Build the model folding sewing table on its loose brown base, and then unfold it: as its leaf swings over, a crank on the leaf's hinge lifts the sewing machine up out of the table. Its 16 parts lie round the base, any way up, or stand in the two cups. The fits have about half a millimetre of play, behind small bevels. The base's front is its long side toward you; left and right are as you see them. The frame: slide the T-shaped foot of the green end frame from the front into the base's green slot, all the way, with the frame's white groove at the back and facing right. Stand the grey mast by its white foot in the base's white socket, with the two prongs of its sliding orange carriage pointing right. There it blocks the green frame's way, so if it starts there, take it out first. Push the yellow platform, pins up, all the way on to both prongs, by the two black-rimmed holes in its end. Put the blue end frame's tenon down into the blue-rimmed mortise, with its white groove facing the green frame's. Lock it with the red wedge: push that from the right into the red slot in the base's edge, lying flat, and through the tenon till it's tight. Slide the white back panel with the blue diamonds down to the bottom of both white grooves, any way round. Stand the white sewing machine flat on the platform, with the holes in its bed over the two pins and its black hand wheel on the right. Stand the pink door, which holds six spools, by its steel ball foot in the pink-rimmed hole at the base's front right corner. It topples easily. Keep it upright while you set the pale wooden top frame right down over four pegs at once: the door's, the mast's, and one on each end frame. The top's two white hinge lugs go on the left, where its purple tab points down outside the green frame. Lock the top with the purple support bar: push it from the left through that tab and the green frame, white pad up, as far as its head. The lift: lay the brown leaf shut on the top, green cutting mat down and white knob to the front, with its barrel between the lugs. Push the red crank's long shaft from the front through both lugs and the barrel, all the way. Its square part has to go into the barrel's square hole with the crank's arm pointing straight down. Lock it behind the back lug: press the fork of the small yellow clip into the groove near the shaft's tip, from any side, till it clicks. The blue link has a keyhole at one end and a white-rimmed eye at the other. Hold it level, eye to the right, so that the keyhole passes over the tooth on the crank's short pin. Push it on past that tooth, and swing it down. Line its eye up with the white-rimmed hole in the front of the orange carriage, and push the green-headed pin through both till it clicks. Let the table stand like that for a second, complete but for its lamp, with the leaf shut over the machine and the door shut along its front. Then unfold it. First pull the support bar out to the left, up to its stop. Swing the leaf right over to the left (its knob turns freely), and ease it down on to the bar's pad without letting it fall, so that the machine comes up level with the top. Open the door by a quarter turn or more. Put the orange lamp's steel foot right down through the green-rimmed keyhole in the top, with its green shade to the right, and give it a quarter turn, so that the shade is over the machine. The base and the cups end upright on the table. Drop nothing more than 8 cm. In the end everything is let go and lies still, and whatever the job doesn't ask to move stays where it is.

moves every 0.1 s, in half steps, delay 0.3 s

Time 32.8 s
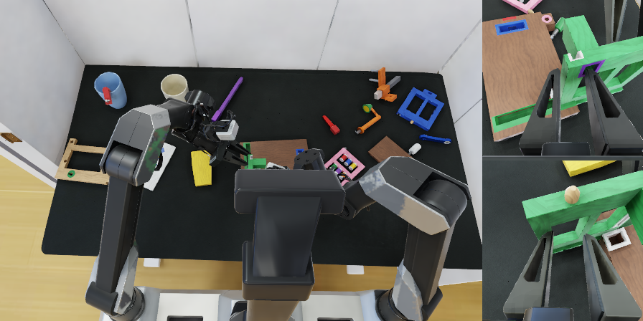C567 R508709322422557523528500596029 L502708339585544470472489405029

R534514485492502491500 L482490512
R530516486491502489500 L480488514
R528516487494502489500 L480490514
R527516489495502491500 L483490514
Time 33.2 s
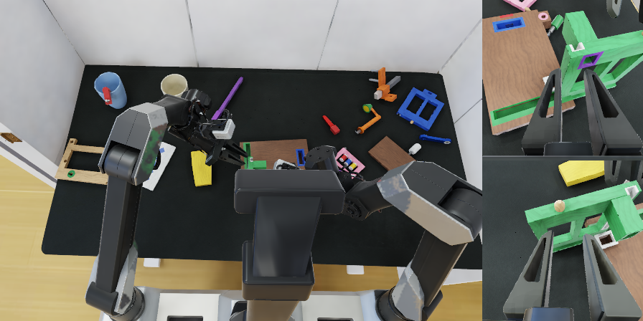C567 R512705321421556524528499596029 L499707339584544470472489405022

R522520490492500491500 L488492510
R518524491492500491500 L486492511
R517526492492502491500 L485492510
R515524493494502492500 L483492511
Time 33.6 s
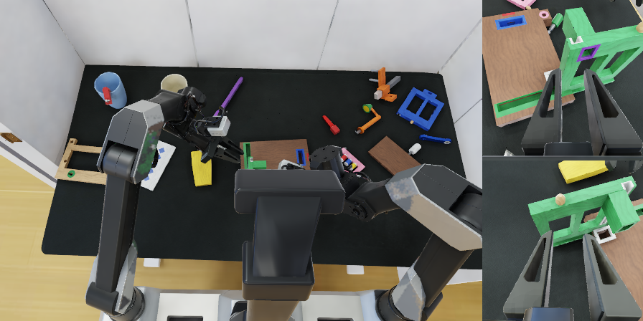C567 R514704320421557524528499596029 L497706341584545470472489405022

R514524492492502491500 L488494510
R514524492492502491500 L492496509
R511518494495502494500 L495496507
R507510497 L497496505
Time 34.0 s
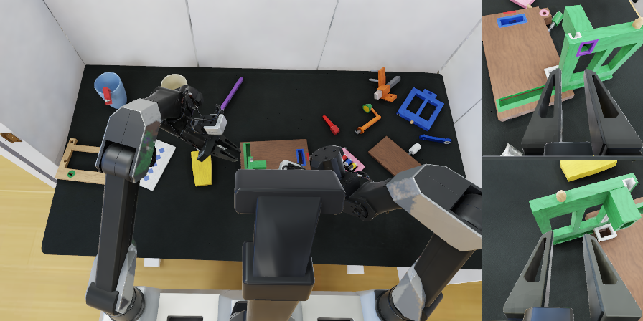C567 R515705320422558523528500596029 L495705341584545470472489405022

R505508496 L495496507
R502504499 L497496505
L498498504
hold
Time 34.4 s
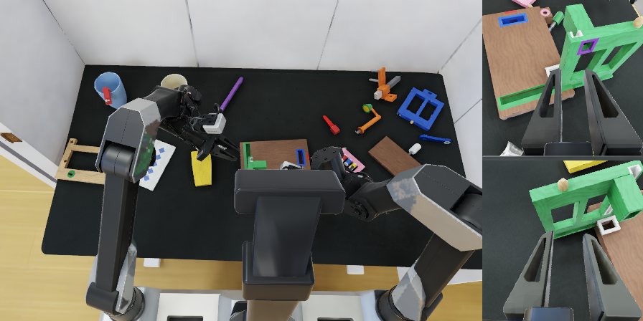C567 R516706319423560523529501596029 L495705342585544470472489405022

hold
hold
hold
R493506495493504495471 L505514516501496502477
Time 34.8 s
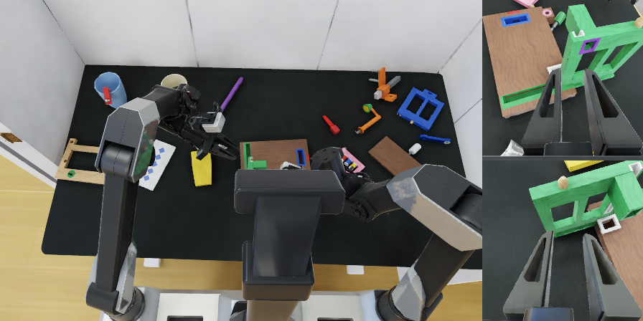C567 R516706319423560523529501596029 L494704342585544471473489404022

R487510487487508490471 L512530531504494502477
R525514490488516479485 L520550553507492502491
R567518497490524469500 L524564568507490505500
R597538502492540468500 L528570580509486505500
R605562503495550468500 L532570584510484502500
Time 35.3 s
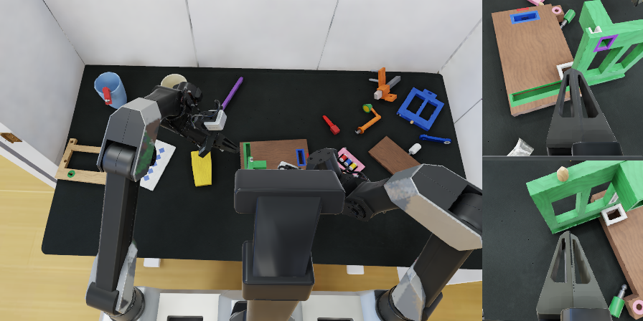C567 R517710318432569523536505593000 L496708348586545476477491403000

R575580491495556481500 L528566570508486501500
R537580485498562494500 L523564554508490501500
R473568473497550515500 L514556530503494500500
R423554465500540531500 L506548513
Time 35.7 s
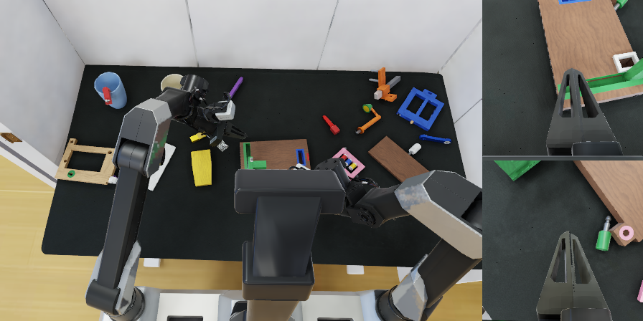C567 R536720320458581541569498573000 L501720365587548489489497401000

R392536456497526538500 L503530503
R380528447494512541500 L501514502
R394516457495504535500 L503504500
R407510465495500529500
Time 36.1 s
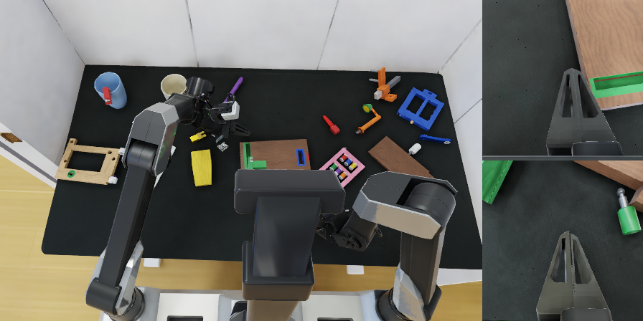C567 R525731314460575553588515545000 L503728369587548491491498400000

R435504486496500521500
R454500504497498515500
R478498508499500508500
R491496508
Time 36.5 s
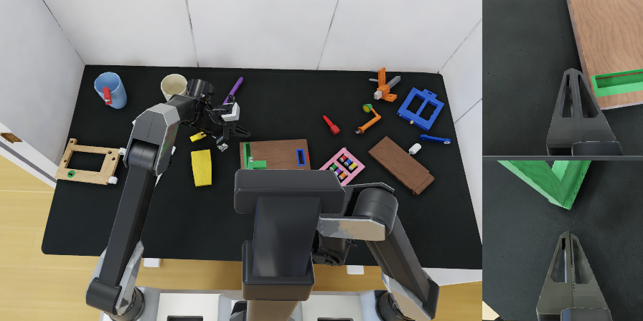C567 R507733308446567551584536542000 L503729369587548491491498400000

R496498501
R496498501
R497498500
R497496500
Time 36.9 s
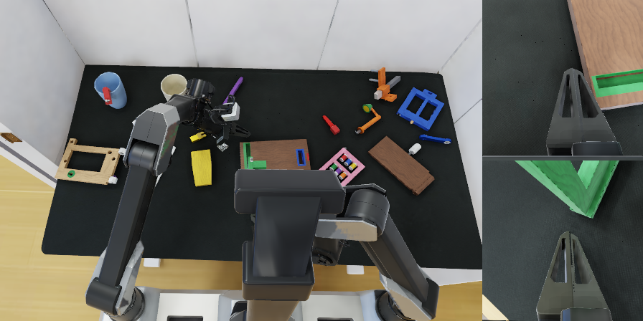C567 R505733308444566551583538541000 L503729369587548491491499400000

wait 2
R498498507 L502518496
R499500511 L504534489503502500500
R501500514 L503542485
R501500514 L503540485
R501502514 L501524492
R500502516 L501512494
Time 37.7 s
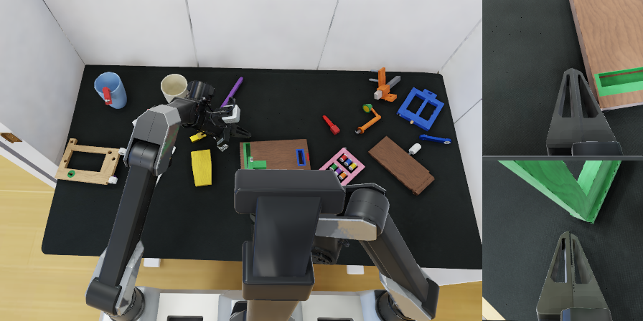C567 R504733310444565551583539541000 L504733368587548492491501400000

R500500516 L500504497
R500498516
R501496520
R500494526
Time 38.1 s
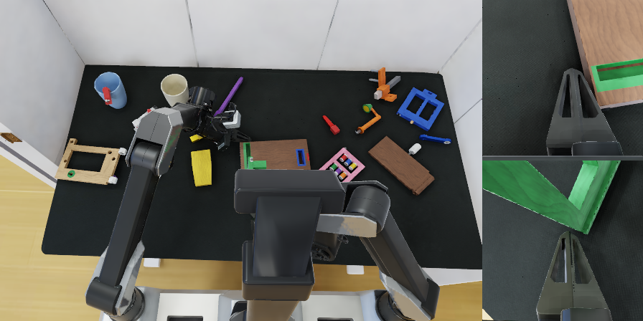C567 R504733313444565551583539541000 L504736367587548492491500400000

R501492533
R502490537503506500500
R505490537504508502500
R505490535506508501500
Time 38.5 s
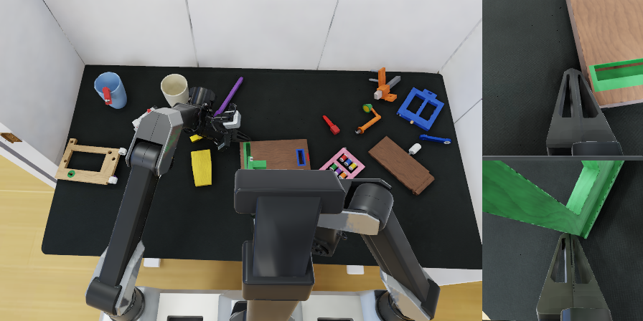C567 R503734314443567547581539543000 L504736368587549492491501400000

R506488539507508502500 L499502496
R505486545507510502500 L499502496
R506486552508512501500 L499502496
R506484552510512502500 L499502496
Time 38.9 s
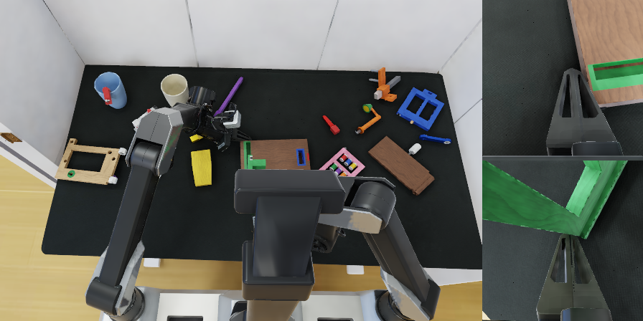C567 R503734314442568545581539544000 L504736368587549493491501400000

R507482551510514502500 L501502494
R509482549510514502500 L501502494
R508482548511514504500 L502502493
R509482546511514504500 L501504492
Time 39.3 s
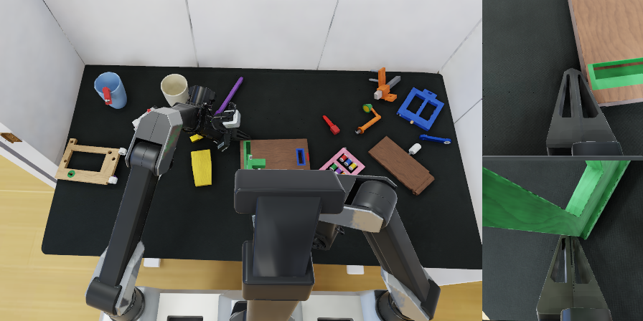C567 R503735315442569543580539545000 L503735368587549493491502400000

R509482546511514504500 L502504493
R509482546511514504500 L502502493
R509482546513514503500 L502502493
R509482546513514503500 L502502493
R509484546511516504500 L502502493
R509482546511516504500 L502504493
R509482546511514504500 L502502493
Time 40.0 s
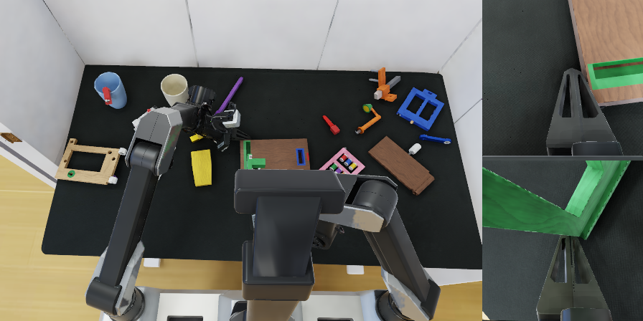C567 R503735315442569543580539545000 L503735368587549493491502400000

R509482546513514503500 L502504493
R509482546510516502500 L502502493
R500500500500500500500 L500500500500500500500
hold
R501498504
R501498504
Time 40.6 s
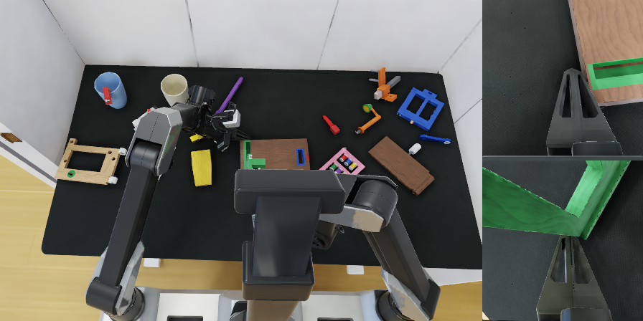C567 R503735315442569543580539545000 L503735368587549493491502400000

R498496501 L499500506
R496496495 L499500511
R497496497 L499496511503506495500
L499494511509510492500
L499494511508508491500
L499494511507508492500
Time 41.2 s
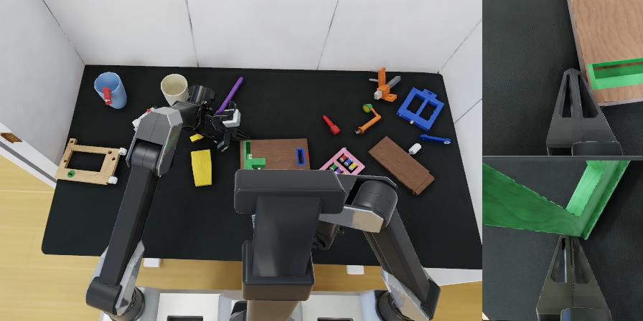C567 R503734315442569544581539544000 L503735368587548490488501401000

L498494510509506495500
L499496508507502497500
L501496507
L501498504
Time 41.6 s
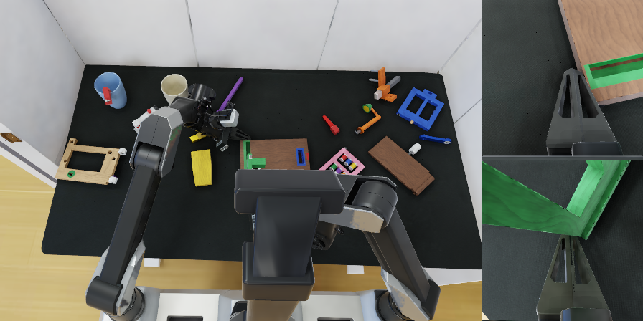C567 R503734315442569544581539544000 L503734368589544485482504402000

L501498504
L501498504
L501498504
L501498504
